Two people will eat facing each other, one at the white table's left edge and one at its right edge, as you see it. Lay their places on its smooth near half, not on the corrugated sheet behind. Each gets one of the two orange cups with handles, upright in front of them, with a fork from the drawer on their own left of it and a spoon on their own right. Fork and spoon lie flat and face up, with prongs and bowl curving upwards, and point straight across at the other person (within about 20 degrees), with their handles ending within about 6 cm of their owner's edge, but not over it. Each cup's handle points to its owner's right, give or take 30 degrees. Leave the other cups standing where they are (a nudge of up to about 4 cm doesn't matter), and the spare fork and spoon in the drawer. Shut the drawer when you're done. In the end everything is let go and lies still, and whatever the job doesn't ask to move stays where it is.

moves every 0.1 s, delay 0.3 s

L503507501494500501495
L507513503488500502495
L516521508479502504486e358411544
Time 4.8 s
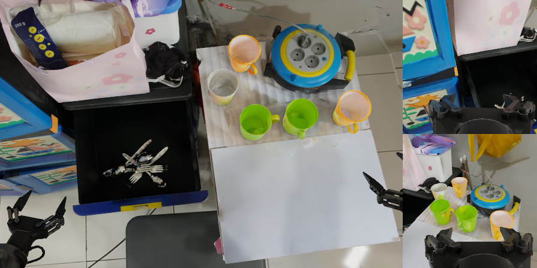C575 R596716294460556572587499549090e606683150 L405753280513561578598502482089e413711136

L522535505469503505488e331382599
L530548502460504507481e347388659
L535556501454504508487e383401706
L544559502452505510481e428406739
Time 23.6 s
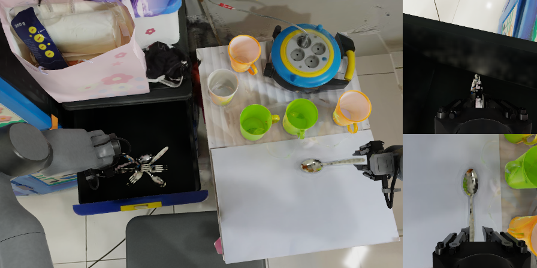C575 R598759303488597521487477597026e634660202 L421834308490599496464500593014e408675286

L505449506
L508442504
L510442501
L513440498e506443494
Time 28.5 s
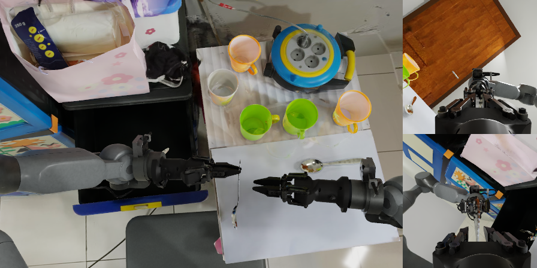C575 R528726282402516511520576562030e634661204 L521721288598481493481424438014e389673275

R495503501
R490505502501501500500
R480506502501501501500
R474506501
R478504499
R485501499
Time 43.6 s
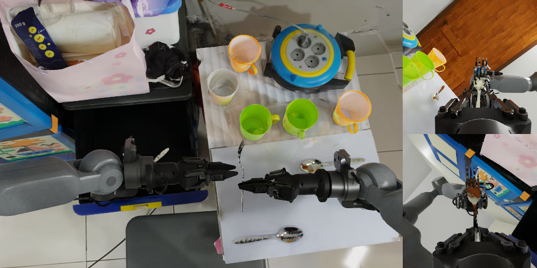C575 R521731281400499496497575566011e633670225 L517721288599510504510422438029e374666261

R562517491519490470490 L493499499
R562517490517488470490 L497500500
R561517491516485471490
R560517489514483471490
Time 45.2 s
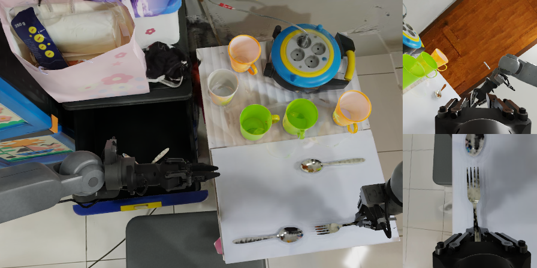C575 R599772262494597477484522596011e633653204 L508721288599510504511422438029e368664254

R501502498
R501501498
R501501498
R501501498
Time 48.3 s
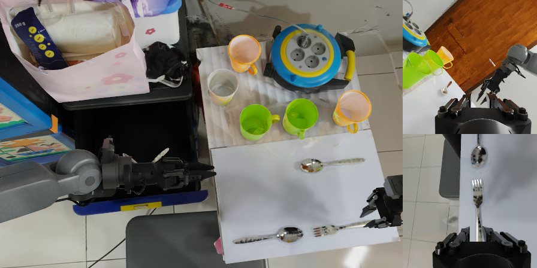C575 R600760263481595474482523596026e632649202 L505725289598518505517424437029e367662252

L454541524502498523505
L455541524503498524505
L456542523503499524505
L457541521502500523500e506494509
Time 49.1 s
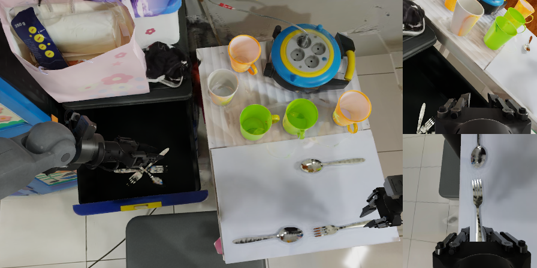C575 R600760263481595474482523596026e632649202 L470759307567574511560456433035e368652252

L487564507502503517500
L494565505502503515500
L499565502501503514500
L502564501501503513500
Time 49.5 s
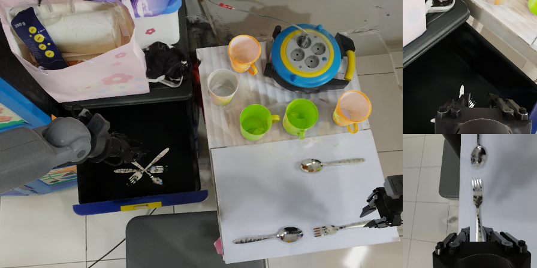C575 R600760263481595474482523596026e632649202 L460782314543589515568479430035e377654263

L502555501501503510500
L501546501500502508500
L500531502501501506500
L501520500500501504500
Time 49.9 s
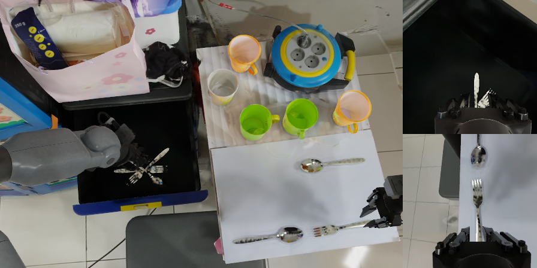C575 R600760263481595474482523596026e632649202 L460810315524596516567496426035e392667277

L501509500
L501503500
hold
L501501499
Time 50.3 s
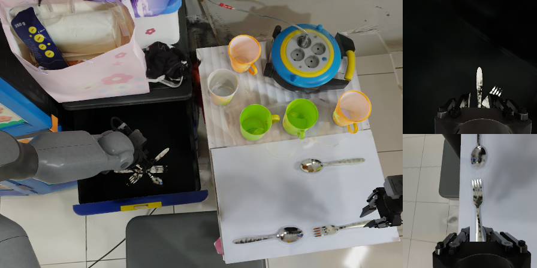C575 R600760263481595474482523596026e632649202 L459819316518597517566501425035e398674281

L501501499
L501501498
L501501498
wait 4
L502506501
L504512502
L506523505501500500489
L508530508501499500489
L507528507500499500493e523518508
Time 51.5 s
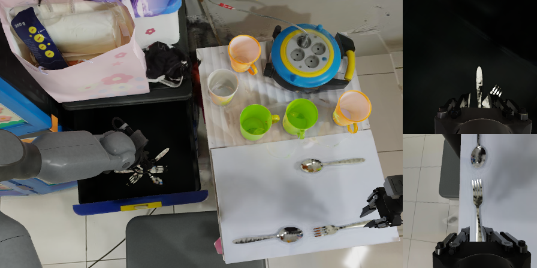C575 R600760263481595474482523596026e632649202 L460821316518597516566500425035e401677282

L504521508e521512508
L499514507
L498510504
L500505503500500500474
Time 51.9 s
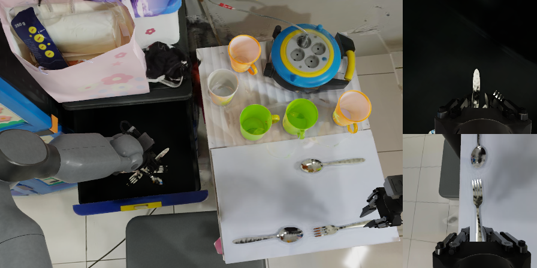C575 R600760263481595474482523596026e632649202 L464831317518597517567500425025e406683284

L500502502500500500474
L500501501501500500485e506497503
L500500501501500500488e506496503
L499499501500501500488
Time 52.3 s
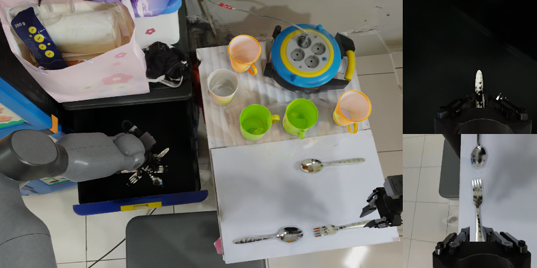C575 R600760263481595474482523596026e632649202 L463835319518597517567501425012e410686285

L499499501500500500488
L499500502
L499500502
hold
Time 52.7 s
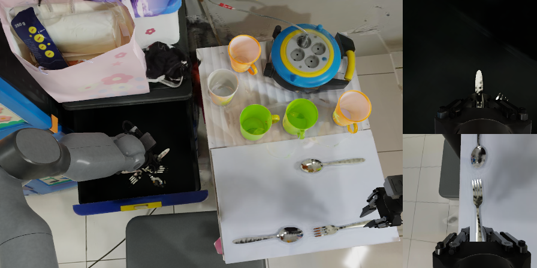C575 R600760263481595474482523596026e632649202 L464835318518597517566501425012e411685285

hold
hold
hold
L496499503
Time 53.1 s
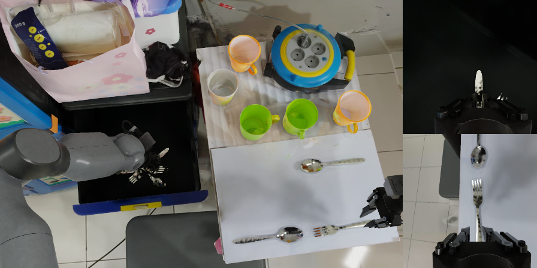C575 R600760263481595474482523596026e632649202 L463835319518597517567501426012e411685285

L492498505
L486497510502500502490
L481496513504500504490
L478496515505500505490
L477496515505500505490
L476496516505500505490
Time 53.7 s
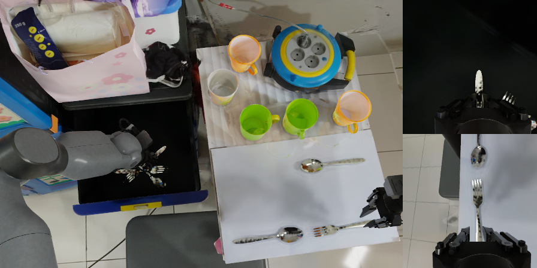C575 R600760263481595474482523596026e632649202 L459834322516597519566504425012e410684285

L476495517506500505490e501493502
L475495517506499505490e501493502
L476495516505500505490
L483496512504500504490
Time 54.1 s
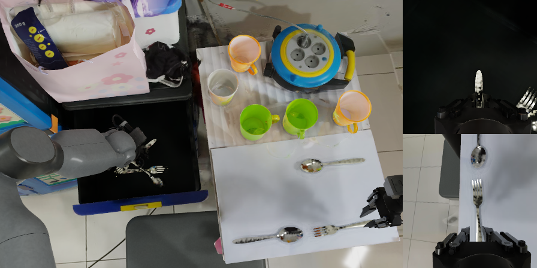C575 R600760263481595474482523596026e632649202 L450833329509596527566515426012e409682285

L487496510503500503490
L494498505
L496499503
L498499501
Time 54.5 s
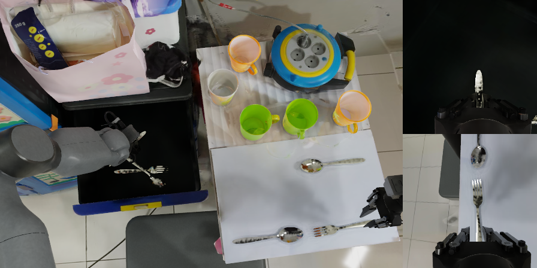C575 R600760263481595474482523596026e632649202 L443832333504595532565522427012e409680286

hold
hold
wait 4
L500491501
L501483500
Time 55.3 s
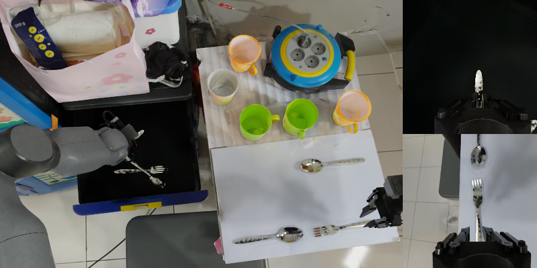C575 R600760263481595474482523596026e632649202 L442831334503594533565523427012e409679285

L503468497
Re498491503 L505459491
Re498489504 L508450489500500498490
R501500498 L510447488499501497490
L510443488498501494490
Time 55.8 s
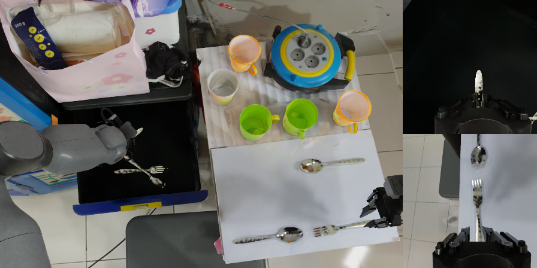C575 R599760263481595474482523596026e632649202 L442822334503594533565523428012e406672285

L511441488498501492490e468460474
Re497488504 L511439488498501490490e464463468
Re497486505 L516437488497502488490
R493497501502505503500 L520436489497503486490
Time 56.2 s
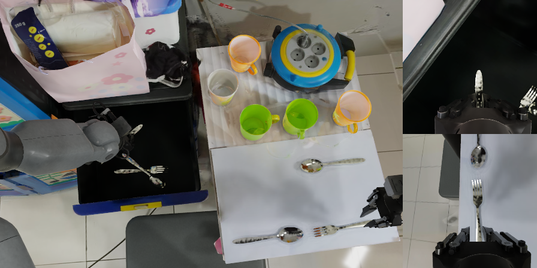C575 R600760263481595474482523596026e632647203 L445799330509594532565519427012e398654280

R483494505505510506500 L524438488497503483490
R469487510508519513500 L531443486496503478490
R455482514510526519500 L537446486495504475490
R452479516508530523500 L543452486495505472490
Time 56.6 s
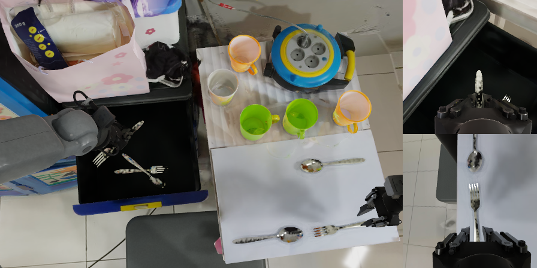C575 R597759264477595477486520597026e631643202 L451774324527593526565502424012e385640267

R449478516506530527500 L548456487494505470490e481521485
R449478516503529529500 L549461486493505469490e485529493
R448479515501527531500 L550461486494504468490
R447479516498524534500 L550462485494504468490
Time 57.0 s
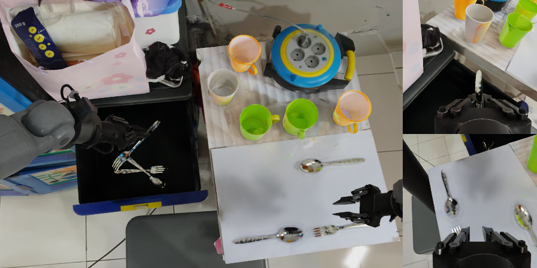C575 R574750273441580508524508597026e627638191 L470750316566574514552468421012e375640256

R446480515496521536500 L550463484494505468490
R446482516494517537500 L549465484494505468490
R444483515493514538500 L549465484494505468490
R445484515492510539505 L542471486495505473490
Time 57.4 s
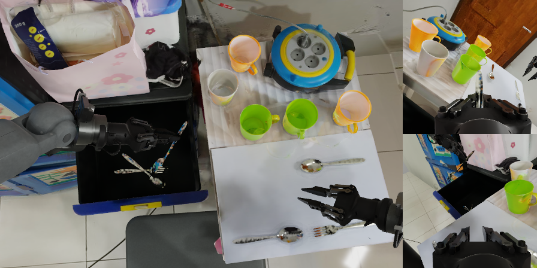C575 R552739281417543535549526584026e628643192 L491732309593536502525441423012e373653258

R444485513491506540505 L536476488496504478490
R452490511492502534500 L524484493497502485490
R458495508493499527500 L515490495498502491490
R470498507495499519500 L506495499499501496490
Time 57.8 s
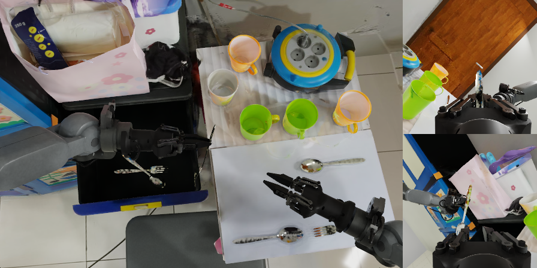C575 R533730288412500547540553575028e633656206 L506720304600500495497432427012e377664265

R478500505496499514500 L503499499
R490503504497500507500
R497506502
R503505503
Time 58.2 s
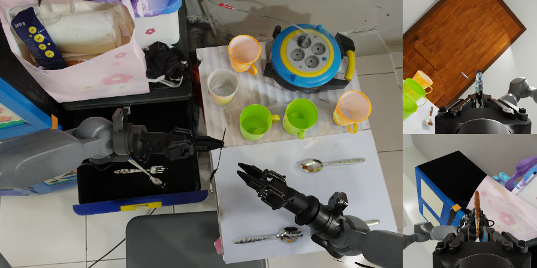C575 R519725292417471547516568572030e633674228 L511716302599489493488431429012e380670268

R504505504
R503505504499503499500
R503504504499503499500
R502502502
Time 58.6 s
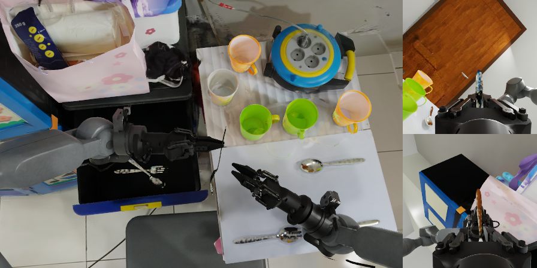C575 R516725292417467545512569572030e632678232 L511716302599489493487431429012e380670268

R502501502
R501501501
hold
hold
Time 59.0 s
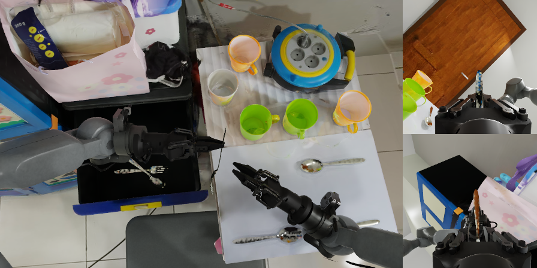C575 R517725293418468547514569571030e632678232 L511716302599489493487431429012e381670268

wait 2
R495499504500499499500
R489498507
R481493511
R475491512500498500500
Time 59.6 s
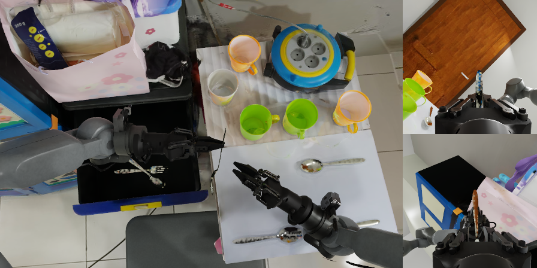C575 R517726293418469548515569570030e632678232 L511716302599489493487431429012e381670268

R479491509
R487492506
R493496502500499500470
R496498500500499500470
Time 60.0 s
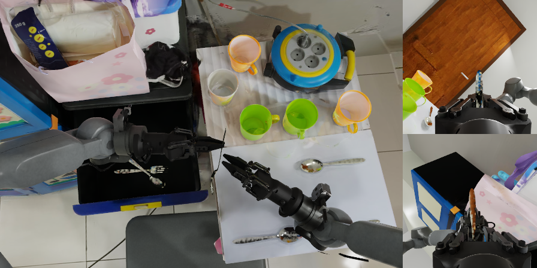C575 R510724298417470547515569570030e631679235 L511716302599489493487431429012e381670268

R499499499500500500480
R500500500500500500491e501503496
R500501500500500500491
R500501500500500500491
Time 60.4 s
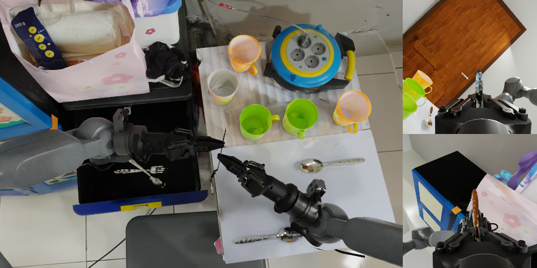C575 R508723299417470546514569571010e630680236 L511716302599489493487431429012e381670268

hold
hold
L500500500500500500518
L500500500500500500518
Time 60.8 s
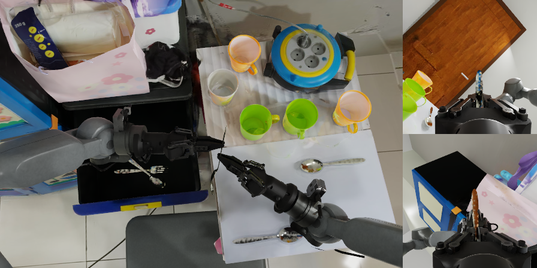C575 R508723299417470546514569571010e631681235 L511716302599489493487431429012e381670268

L499500500500500500515
hold
R501502503501500495491 L493501501
R502505506502501490491 L486502501e497493497
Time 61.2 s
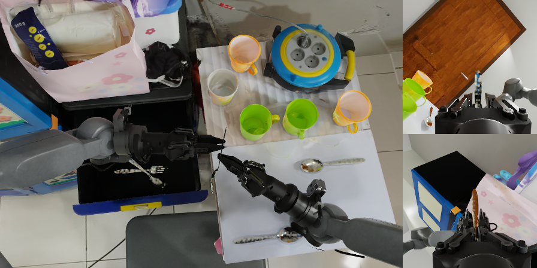C575 R508723299417470547515569570010e631680234 L511716302599488493487431429029e380670268

R508507514506502478491 L476505501e493492493
R512512521509502468491 L469505501
R519511525512499464491 L475504503
R518509522513496463491 L484504503
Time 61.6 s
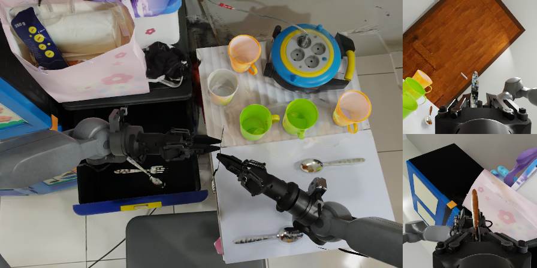C575 R507726300413480546523566571010e632677232 L508717301599488493487431429030e379669267

R519510521513492464491 L493501501
R517510515512489465491 L496501502
R518512512512485465491
R517514505510482466491
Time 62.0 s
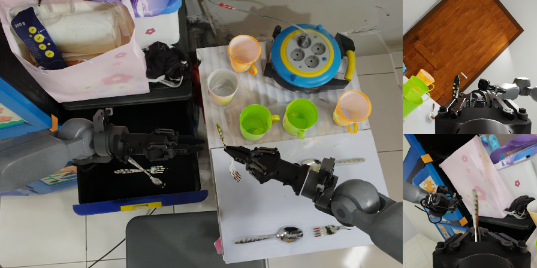C575 R513736306412524540547537580010e634667220 L500718302599488493487431429030e376668264

R517517498508479469491
R517520490505476470491
R519524484502474471491
R517525480501471473491
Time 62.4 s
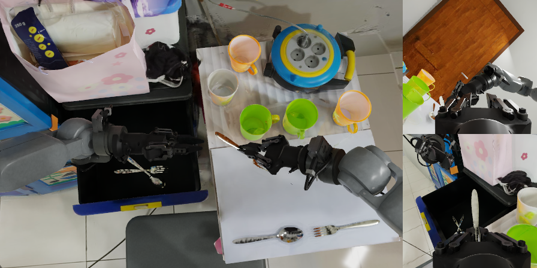C575 R522746307428564525536504593010e634668221 L499718302599488493487431429030e376668264

R513534483499475480491 Le502495503
R508543486497481486491 Le503495503
R504541489497490492491
R498534493498497498491
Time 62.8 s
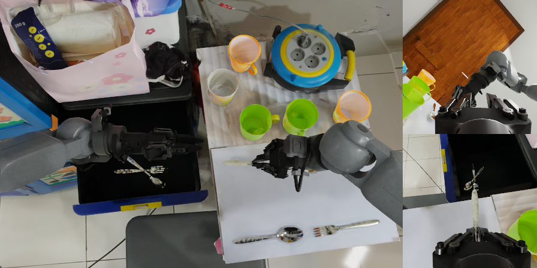C575 R532759299458591502494495600010e631672235 L499718302599488493487431429030e376668264

R499524497
R501517496
R500508498
R500504498
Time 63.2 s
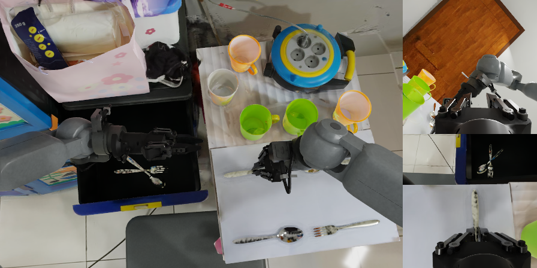C575 R533773296464593496486499599010e629675243 L499718302599489493487431429030e377667264

hold
hold
hold
hold
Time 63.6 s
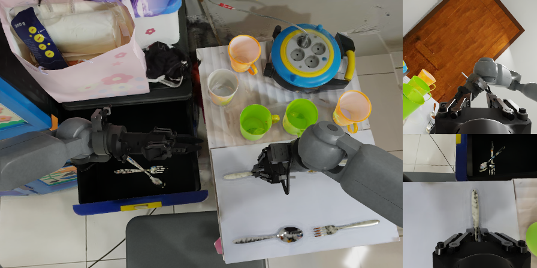C575 R533775296464593496486499599010e628676244 L499718302599489493487431429030e377667265

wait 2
R500500500500500500517
R500499500500500500517
R500499500500500500514
R500500500500500500505
R500500500
hold
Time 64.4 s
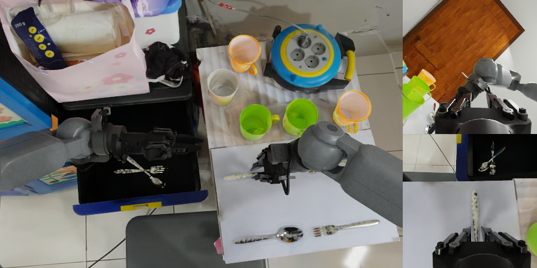C575 R533775296464593496486499599023e628676244 L499718302599489493487431429030e377667265

R502490500
R504480500
R514463511502497498500
R523450520503495497500
R536458540505490494500
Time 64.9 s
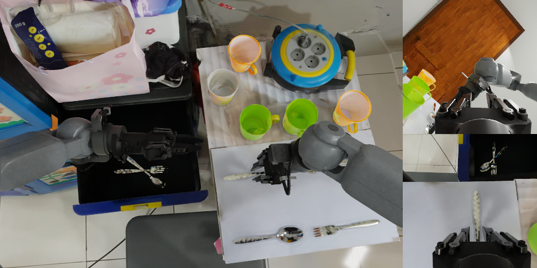C575 R534772295464593495485500599026e629675243 L499718302599489493487431429030e377667265

R546474552506486491500
R548482555505485491500
R547482553505484491500
R548483554504485490500e488485525
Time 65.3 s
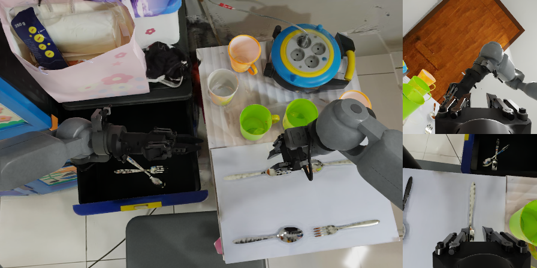C575 R546759303472596493472499596026e629672243 L499718302599489493487431429030e377667265

R547483553502485490500e485475529
R549482553502484489500
R549481553502484489500
R543483545501486491500
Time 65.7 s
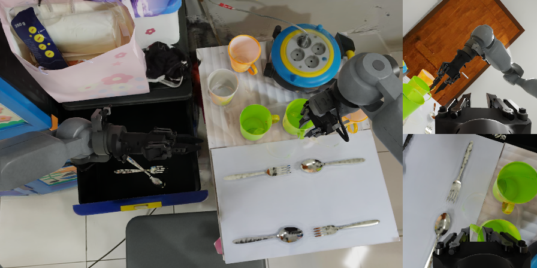C575 R566753322487599492449501586026e625667252 L499718302599489493487431429030e377667265

R537485539500488492500
R525490527500493494500e481478518
R515493518500496496500
R507496508500498498500
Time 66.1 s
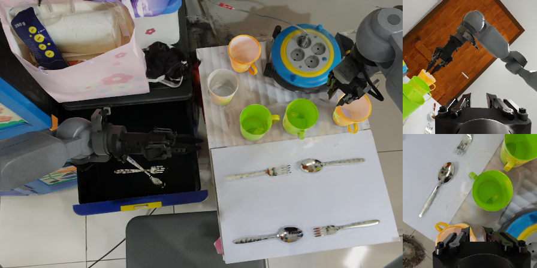C575 R586747340502600491431508572026e618656262 L499718302599489493487431429030e377667265

R502499503
hold
hold
R500507499
